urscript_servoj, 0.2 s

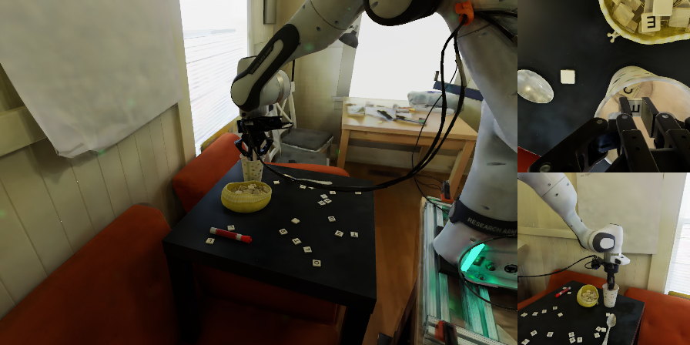R joints 8 36 -20 -103 15 134 33, 633 -118 88, -4 -1 -100, 78 62 -4, 17. Camera 206 666 520, 41 -78 -47, -88 -47 1
servoj([0.1340, 0.6311, -0.3449, -1.7935, 0.2665, 2.3442, 0.5683])
rq_move(205)

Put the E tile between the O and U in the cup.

servoj([0.1249, 0.6286, -0.3332, -1.8071, 0.2882, 2.3929, 0.5510])
rq_move(166)
